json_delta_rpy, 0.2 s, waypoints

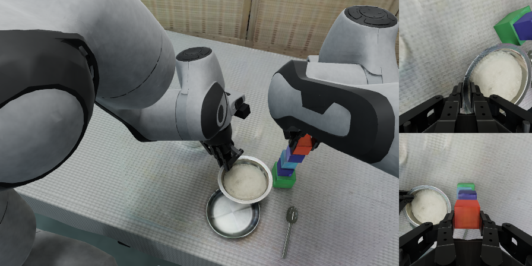R 421 -105 208, -1 0 -100, 26 -97 0, 33. L 383 56 82, -11 -29 -95, -35 -88 31, 11. Camera -5 1 812, 52 17 -84, 32 -95 1

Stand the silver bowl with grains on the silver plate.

{"right": {"position": {"x": 3.6, "y": 2.1, "z": -1.8}, "rotation": {"roll": 0.0, "pitch": -0.5, "yaw": -0.2}, "grip": 0.00}, "left": {"position": {"x": -45.4, "y": 3.6, "z": 10.3}, "rotation": {"roll": 1.0, "pitch": -0.5, "yaw": -5.4}, "grip": 0.00}}
